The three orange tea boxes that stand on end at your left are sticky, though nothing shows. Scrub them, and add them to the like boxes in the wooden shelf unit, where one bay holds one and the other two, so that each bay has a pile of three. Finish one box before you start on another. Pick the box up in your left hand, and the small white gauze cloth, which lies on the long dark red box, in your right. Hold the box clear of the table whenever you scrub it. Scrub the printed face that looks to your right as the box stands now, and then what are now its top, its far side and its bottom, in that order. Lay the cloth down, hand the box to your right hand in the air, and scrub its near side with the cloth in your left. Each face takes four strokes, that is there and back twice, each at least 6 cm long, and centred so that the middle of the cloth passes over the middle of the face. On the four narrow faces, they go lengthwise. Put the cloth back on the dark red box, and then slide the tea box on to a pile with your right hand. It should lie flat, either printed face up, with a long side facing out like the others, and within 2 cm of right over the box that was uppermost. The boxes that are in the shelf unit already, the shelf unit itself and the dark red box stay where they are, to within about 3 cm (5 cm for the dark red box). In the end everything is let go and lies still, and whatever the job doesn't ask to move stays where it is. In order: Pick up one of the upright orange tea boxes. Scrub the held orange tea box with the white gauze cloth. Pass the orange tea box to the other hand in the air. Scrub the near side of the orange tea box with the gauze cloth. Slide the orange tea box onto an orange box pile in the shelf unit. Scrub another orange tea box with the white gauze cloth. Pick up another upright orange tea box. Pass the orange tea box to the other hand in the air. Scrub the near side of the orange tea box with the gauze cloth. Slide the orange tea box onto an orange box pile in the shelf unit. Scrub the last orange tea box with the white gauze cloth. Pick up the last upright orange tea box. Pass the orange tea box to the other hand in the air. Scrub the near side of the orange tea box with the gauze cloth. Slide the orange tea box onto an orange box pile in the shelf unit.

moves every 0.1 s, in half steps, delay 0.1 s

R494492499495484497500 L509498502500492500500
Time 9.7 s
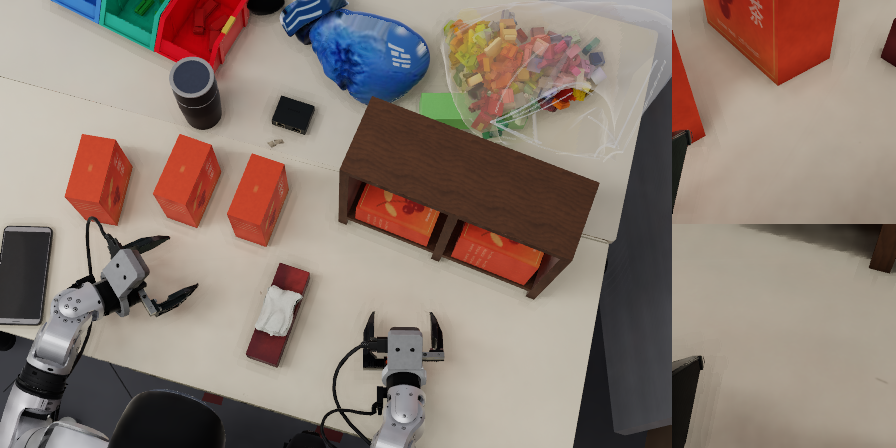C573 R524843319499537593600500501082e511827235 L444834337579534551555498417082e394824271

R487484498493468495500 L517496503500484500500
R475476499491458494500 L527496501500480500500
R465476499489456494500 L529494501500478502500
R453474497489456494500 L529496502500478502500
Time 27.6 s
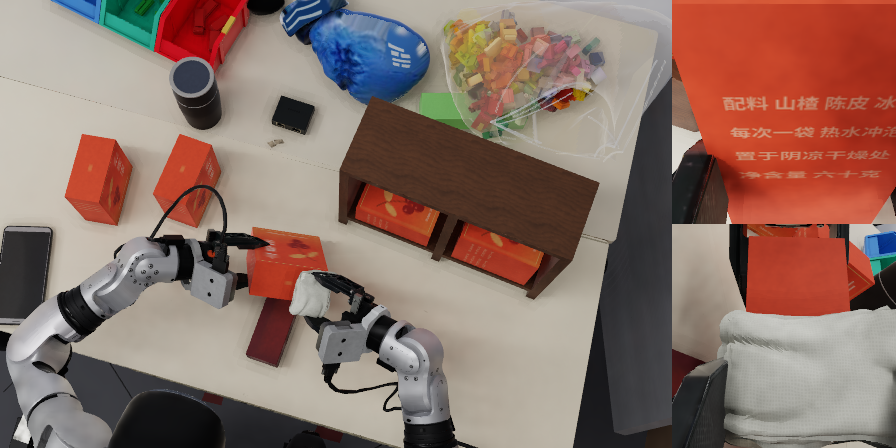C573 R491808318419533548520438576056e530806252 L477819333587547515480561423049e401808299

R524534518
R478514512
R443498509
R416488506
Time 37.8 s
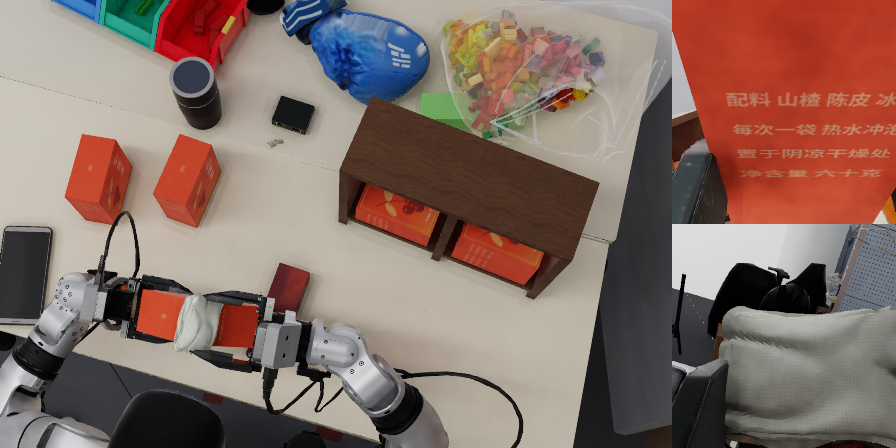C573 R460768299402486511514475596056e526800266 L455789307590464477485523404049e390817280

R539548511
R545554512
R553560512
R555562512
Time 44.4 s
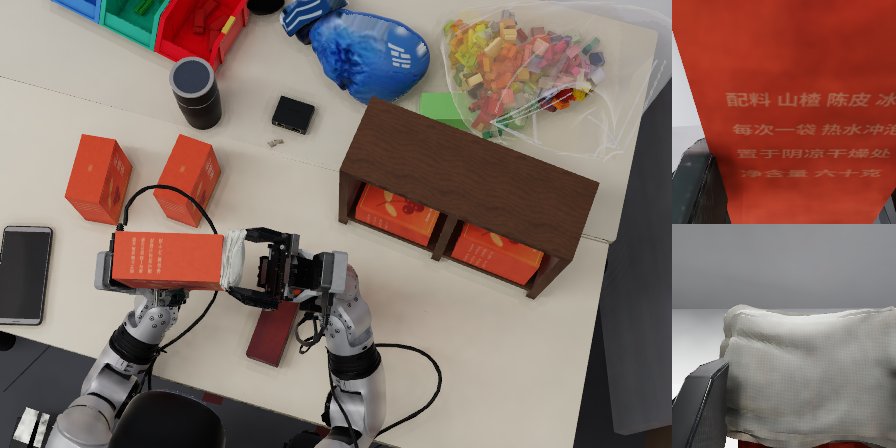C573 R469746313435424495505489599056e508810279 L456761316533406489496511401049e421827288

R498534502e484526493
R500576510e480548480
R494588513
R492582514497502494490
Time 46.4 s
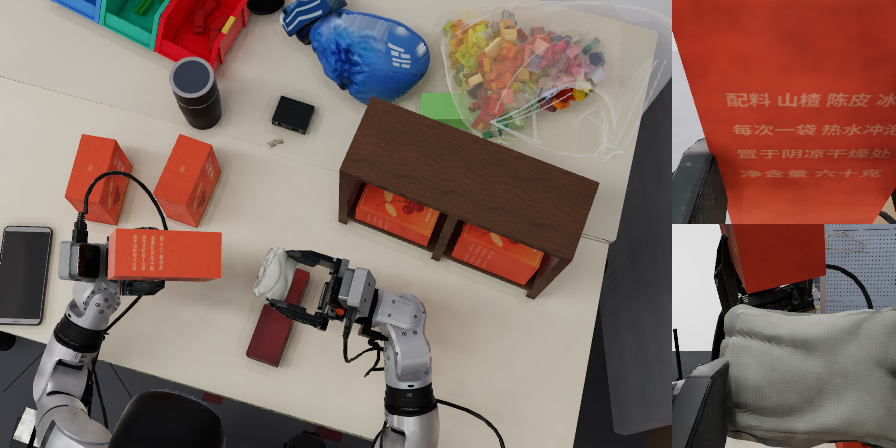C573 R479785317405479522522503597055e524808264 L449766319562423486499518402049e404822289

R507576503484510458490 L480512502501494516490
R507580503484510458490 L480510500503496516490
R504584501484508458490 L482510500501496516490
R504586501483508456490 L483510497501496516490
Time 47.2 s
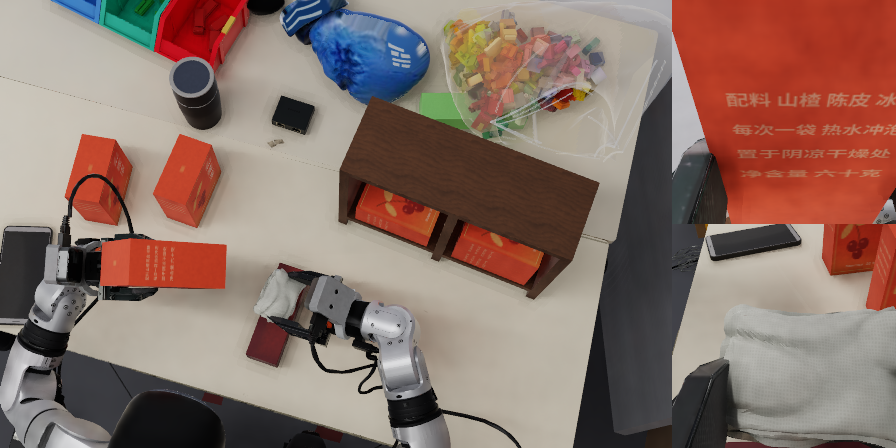C573 R478813317409533527530505595055e527805260 L447772318579440486497519402049e395818286

R507562503492504471490 L491508498502496510490
R503560504494502471490 L491508498502496512490
R501568504495502464490 L493510495503496514490
R497582507494500458490 L493516493502496520490
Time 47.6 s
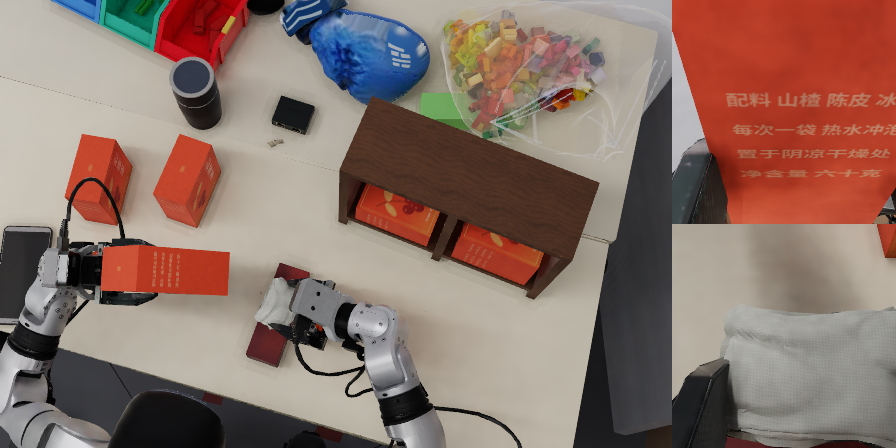C573 R478826316418552525531503595055e526806262 L447775317584448486496518402049e392816284

R497582507494500460490 L494516491501498518490
R497570507497502476490 L494516491502498520490
R500558508498504488490 L496516491501498518490
R500540508 L497516493504498520490
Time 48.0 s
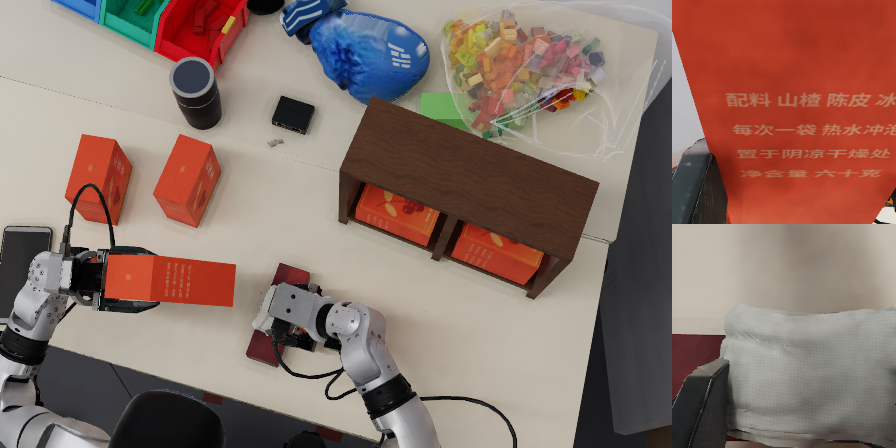C573 R477837317427565522529500596055e525807264 L448778315589457486493518402049e389814282

R502528508 L497516493503498518490
R505516507502504500527 L498516492501498518490
R505510505502504500527 L498516492501498518490
R507506505500506500523 L500516492501500518490
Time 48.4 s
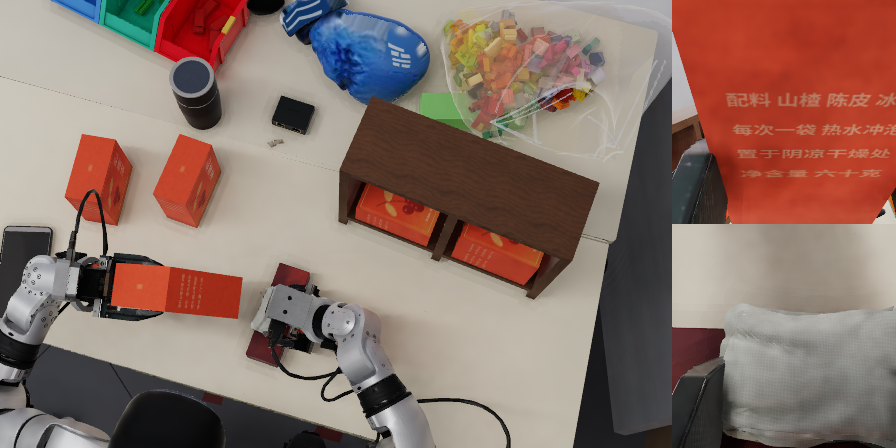C573 R476841317428566522529500596076e523808265 L449783313594470484489517402049e386811281

R505504503500504500505 L500516492501500518490
R519478492 L502518491501502518490
R531456482 L502518491502502520490
R535438471505504513500 L505518493502502520490
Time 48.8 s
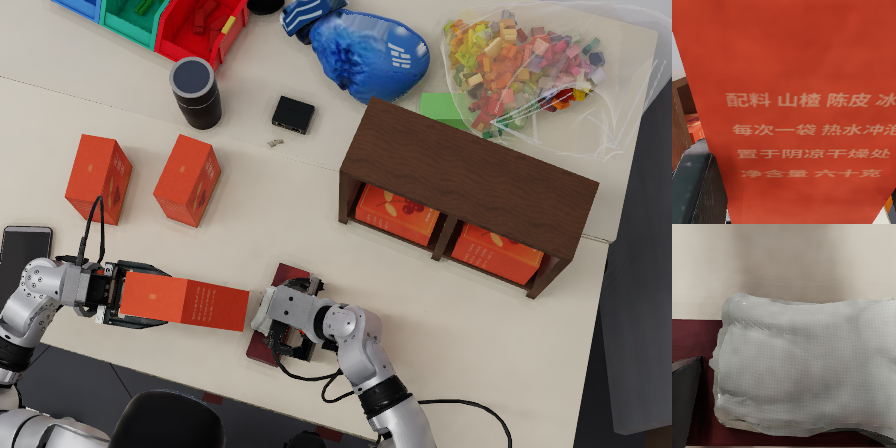C573 R479839316430567523530498595081e525808262 L450787310597481482484515402049e385809281

R526434464509504527500 L505520493500502520490
R521434463514502538500 L507520493500502518490
R520428468521500543500 L507518493500502518490
R520426468523500544500 L509518494500502518490
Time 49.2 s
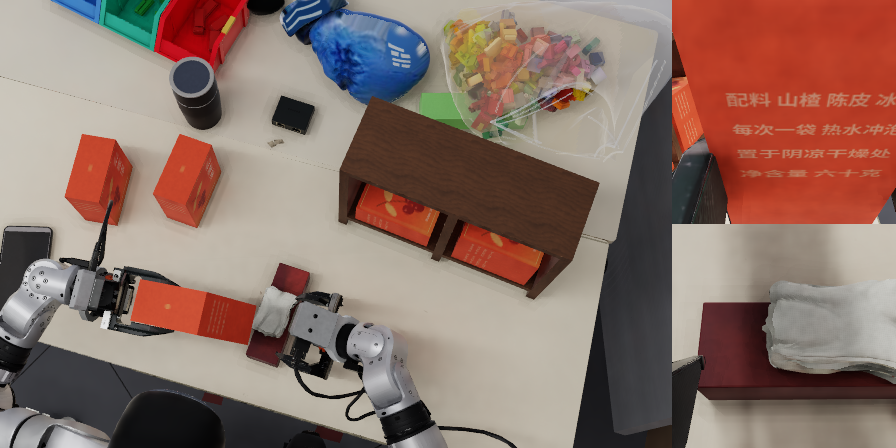C573 R483830309420553526531500595081e529806253 L452791308597494478479512403049e384806281

R522426465523500544500 L509518494501504518490
R519424464523500544500 L511518494501504516490
R521424461523500544500 L511520494501504516490
R521426461523498542500 L513520495500504518490
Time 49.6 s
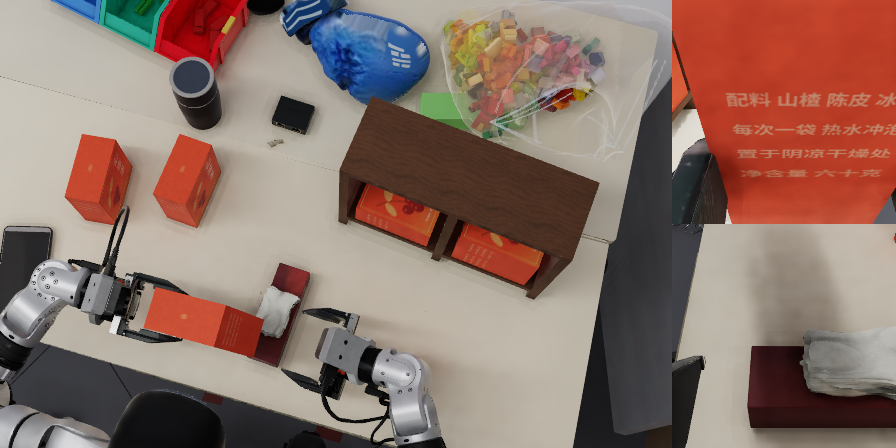C573 R485820302409528530530498595081e530807243 L455795306596505474474510404049e384804283

R520430466522498540500 L512518498500504518490
R514448479516500529500 L508512500500502512490
R513458483513500526500 L510514500
R511462484511500526500 L514516499
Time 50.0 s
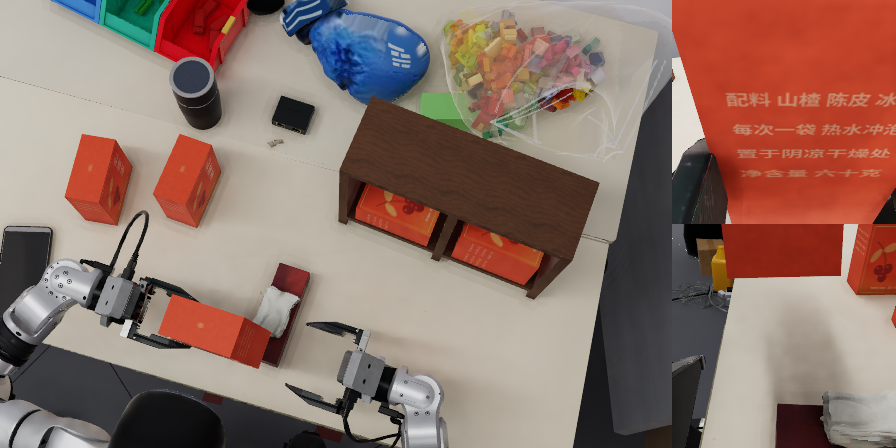C573 R486811297405509529529495596081e529809237 L457798304595513471469507405049e384803285

R511464482509498527500 L516516497500498500490
R512476489506502519500 L510506500
R509482494505502515500 L509504502
R507486497503502516500 L509504504
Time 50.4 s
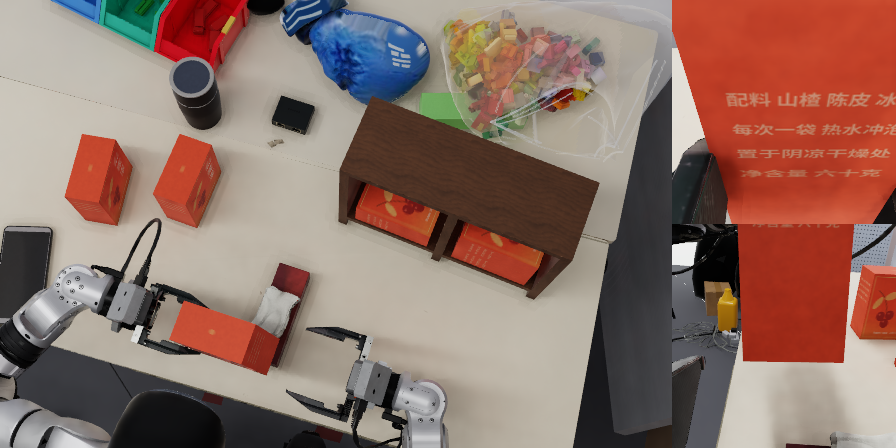C573 R486806295404495527527493596081e527811236 L460802303594515470469506405049e385805285

R506486499503500516500 L511504502
R508488498503500516500 L511504502
R506488499503500514500 L509504502
R506488497503500514500 L509504504
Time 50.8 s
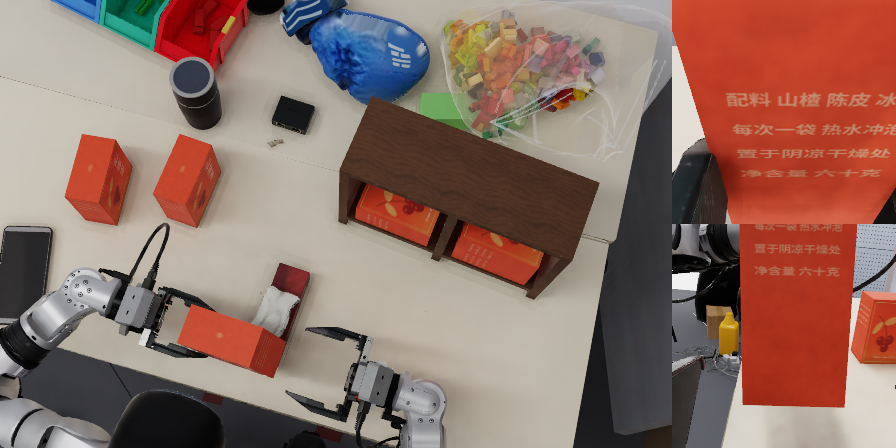C573 R486804294404486525526492596081e526813236 L462804302594515470469506405049e386806286

R506490499502500512500 L505500505
R506494499500502508500 L503496506
R506498501 L499494506
R506500501 L497492507
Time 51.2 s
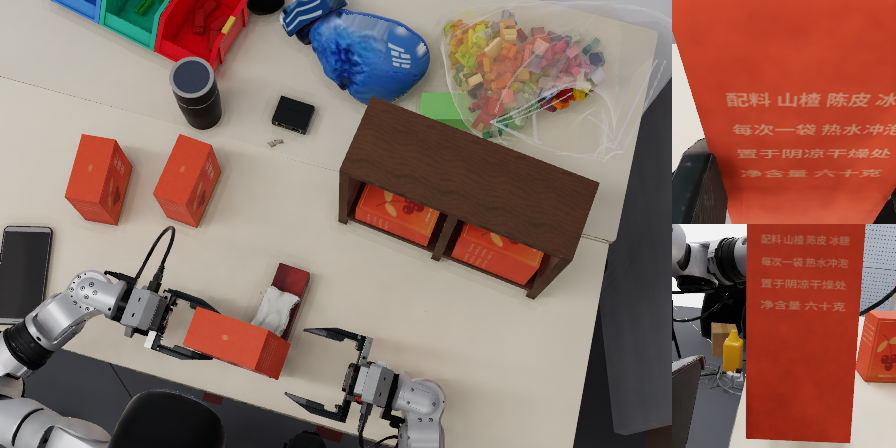C573 R485802294404482523524491597081e526813236 L464805302594515470469506405049e387807286

R506500501 L497492507
R506500501 L497492507
R506502501 L497494507
R504500501 L497496505
L498496502
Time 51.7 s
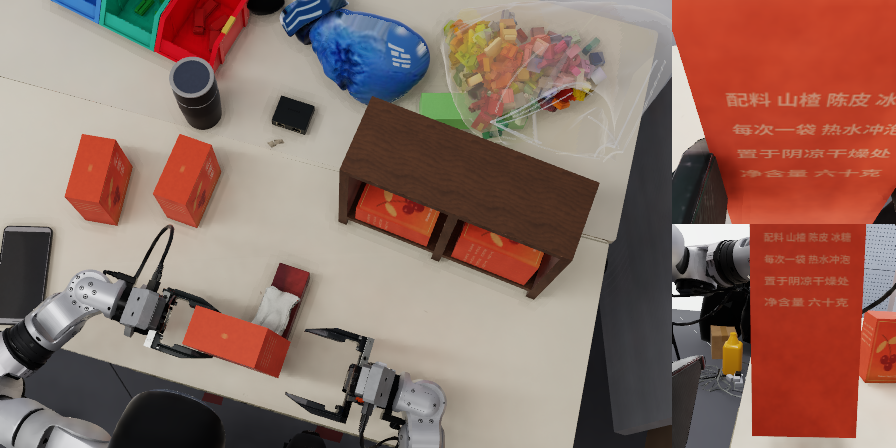C573 R486802294405482524525492596081e526813236 L463804303595515471470507405049e387807286

hold
hold
hold
hold
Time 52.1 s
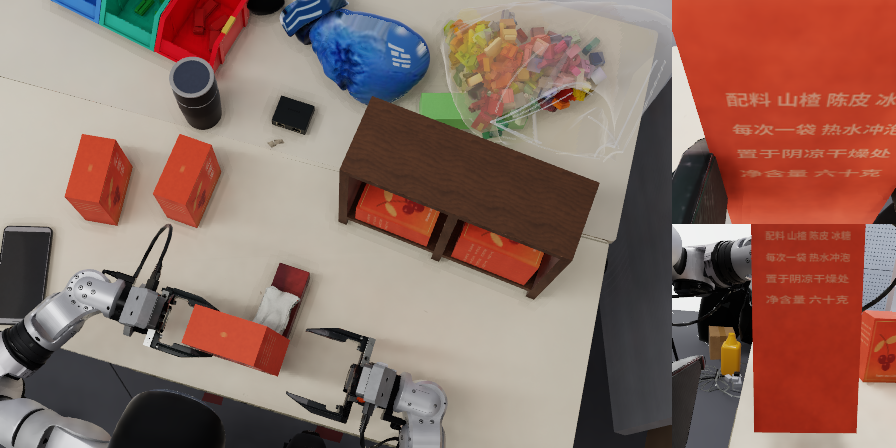C573 R486802294405482524526493596081e526813236 L463804303595514471470507405049e387807286

hold
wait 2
R473496507
R444492517498500500500
R440492514
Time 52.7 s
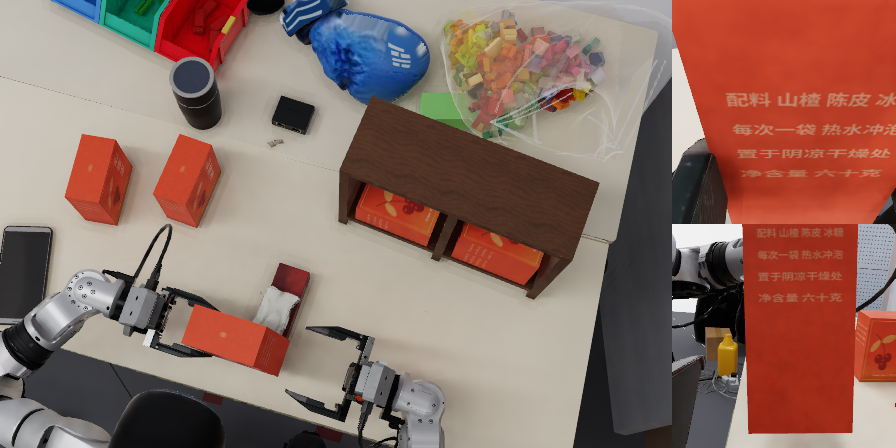C573 R483801295405480525527493596081e526814237 L463804303595514471470507405049e387807286

R447496510
R455498511
R461496508
R469498506
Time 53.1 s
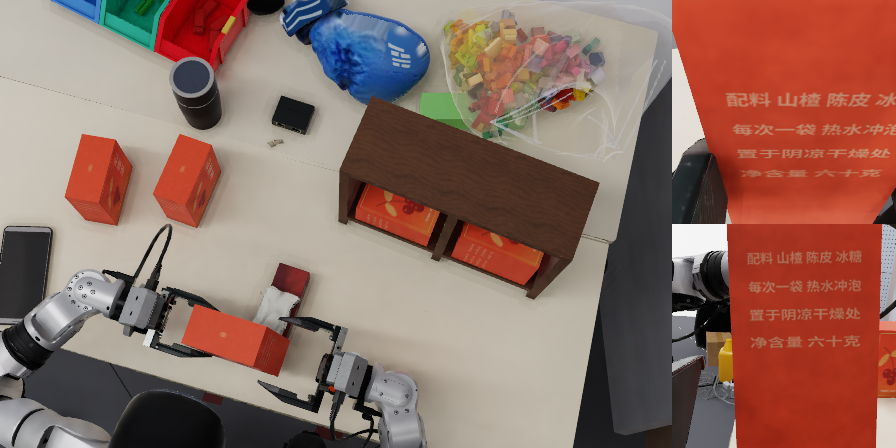C573 R476800298405481525527494596081e525815240 L463804303595514471470507405049e387807286

R480500502500498498460
R488502500500498498460
R491502498502498498460
R494500499502500498460
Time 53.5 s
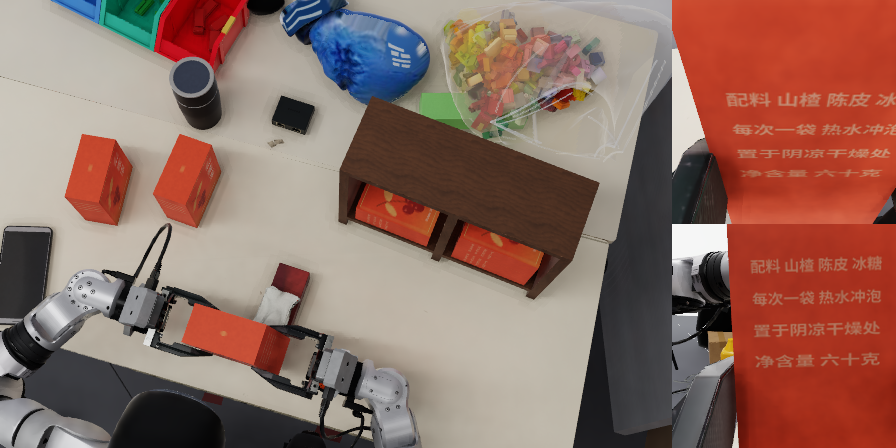C573 R474800298405481525526495596049e525815241 L463804303595514472471507405049e387807286

R496500499502500498460
R496500499502500500460
R496502499502500500460
R496502499
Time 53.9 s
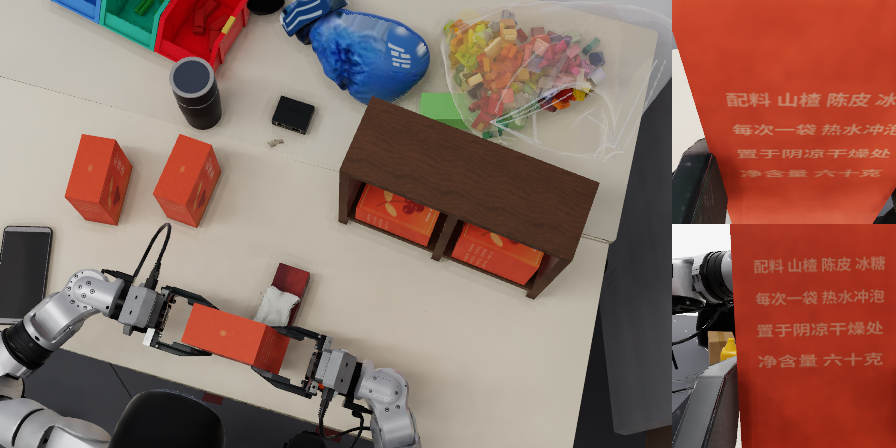C573 R473800298405481525526495596049e525815241 L463804303595514472471507405049e387807286

hold
hold
hold
L502502498500500500533
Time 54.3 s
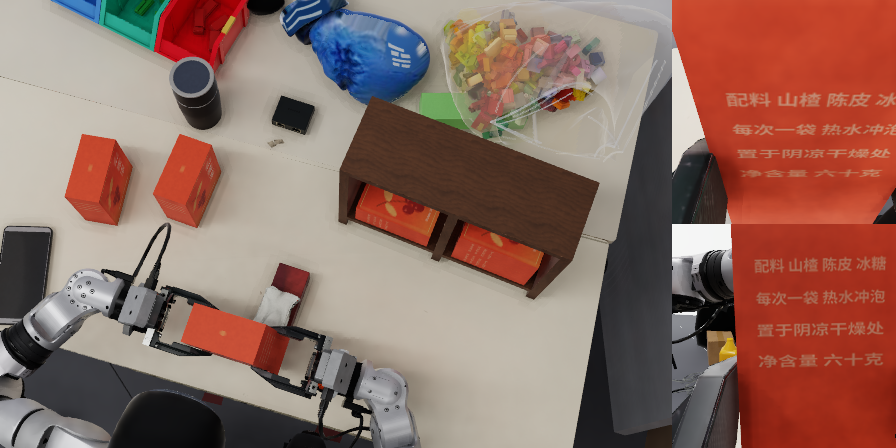C573 R473800298405481525527494596049e525816241 L463804303595514472471507405049e386807286

L502502498500500500533
L502502498500500500529
R500496498 L500502502500500500509
R500496498
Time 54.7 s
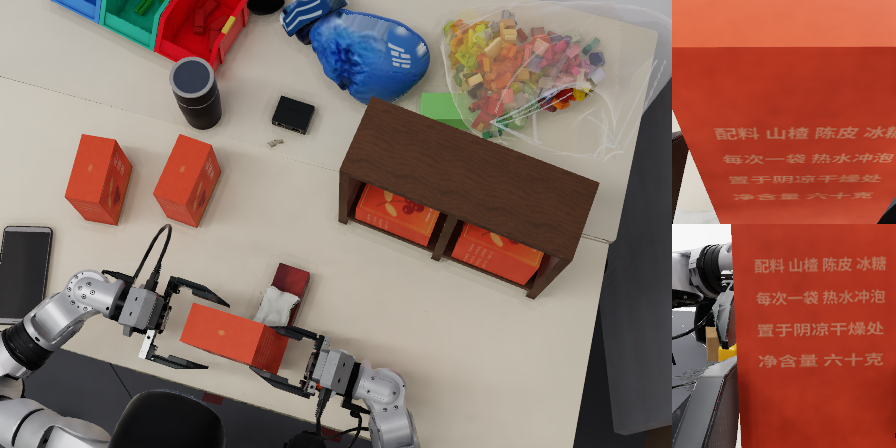C573 R473801298405483525527494596049e525816241 L463803302595513471470508405081e387807286

R502496500
hold
hold
hold
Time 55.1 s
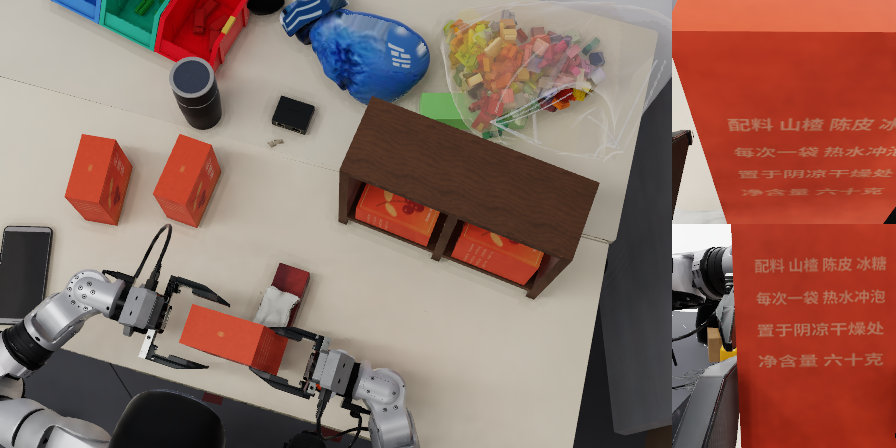C573 R473801298405482525526494596049e525816241 L463804303595513471470507405081e387807286

R530496498499500504490 L485510519501498506500
R560496494499502506490 L472520536502498510500
R562496494501504506490 L471520538502496510500
R551490500503508518490 L491528538504494522500
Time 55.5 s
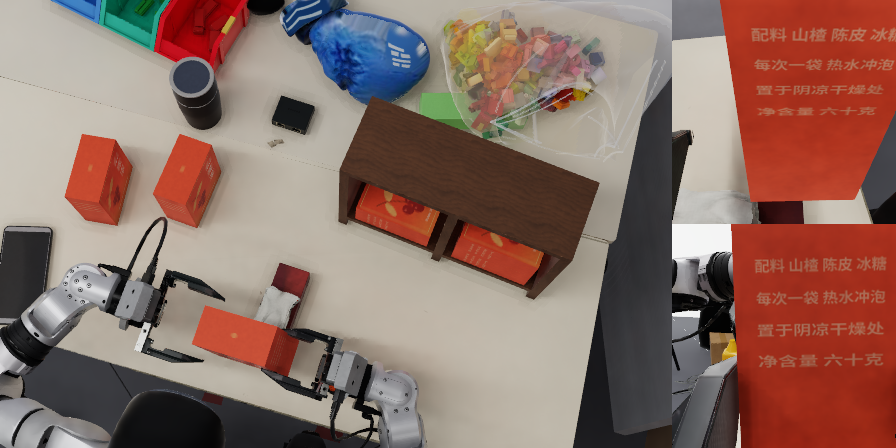C573 R480800297406480526527495596049e525816239 L460806307595517472471506405081e387806287

R542484504504510530490 L511538537507494535500
R540482508505512538490 L528556541505492546500
R540482508506512540490 L535572544501492549500
R528486507503508528490 L525560532499492537500
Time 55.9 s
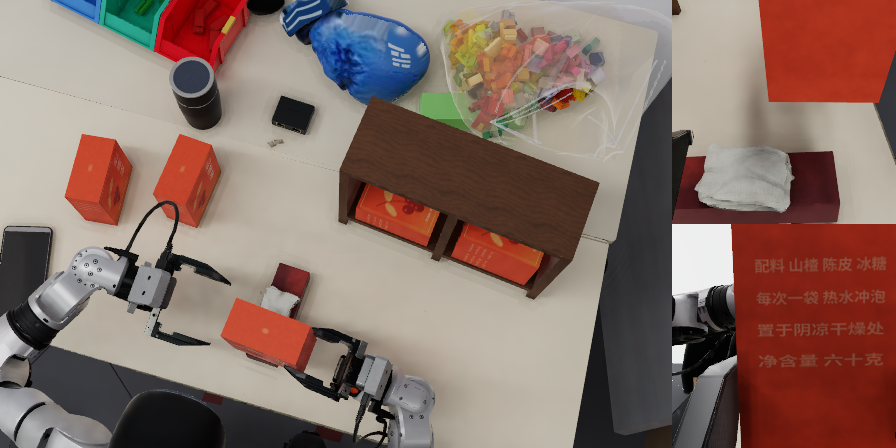C573 R486797298413460530534498594049e522818238 L465812313590536475471507405081e391804293

R527486505503508526490 L526562530499494535500
R528486507503508526490 L530564531499496537500
R526486507503508526490 L532558530501496535500
R526486507503506526490 L525562524501498536500
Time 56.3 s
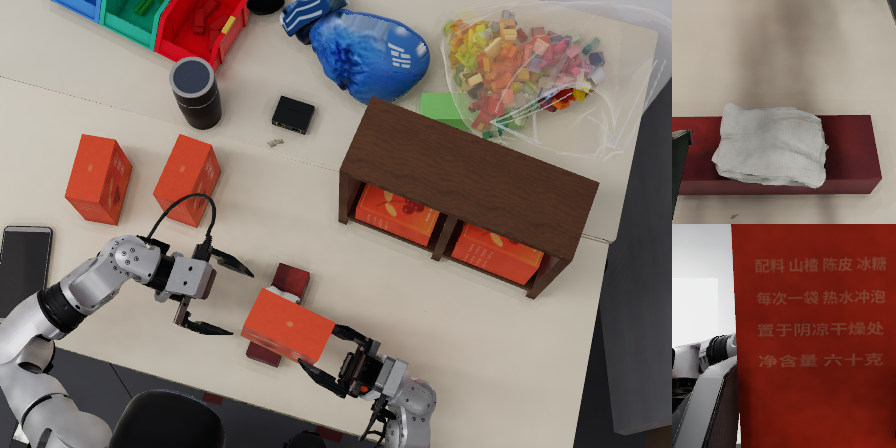C573 R491794300423446534539502592049e519821238 L471821318582553476470503405081e399804300

R524484508505504526490 L522558516501500535500
R524486508505504526490 L523550514502502532500
R515490505503504518490 L512538510501498524500
R517488505504504520490 L502520508501498514500
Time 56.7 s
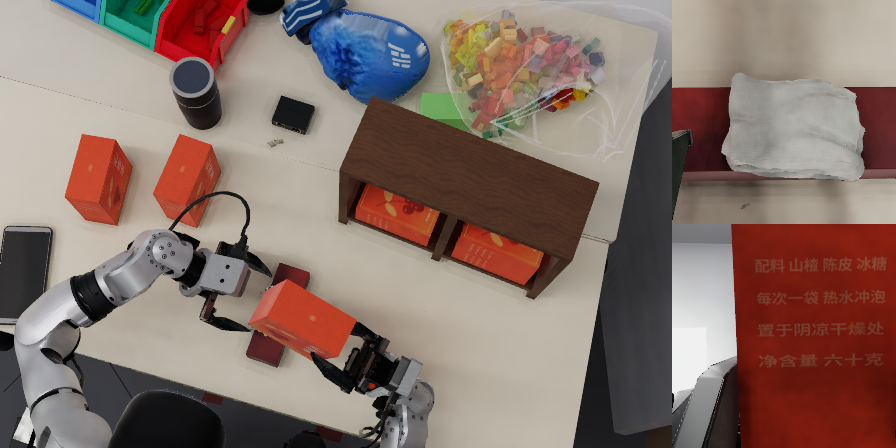C573 R495792301433435534541505591049e517824240 L475830319571566475468498405081e405803304

R518486507506504521490 L497506507501496506500
R520486508507502523490 L499498506
R513490506503502516490 L501496504
R511492506503502514490 L501496504
